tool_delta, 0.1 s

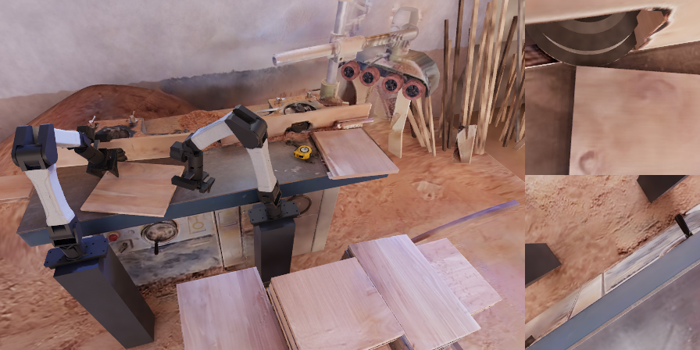R -260 890 858, -13 98 -17, -95 -7 32, 74. L -685 905 946, 14 90 40, 99 -13 -5, 74. Camera 927, 0 69 72, 100 0 0

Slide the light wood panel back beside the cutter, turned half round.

R491501510499497499499 L469573521496488496499
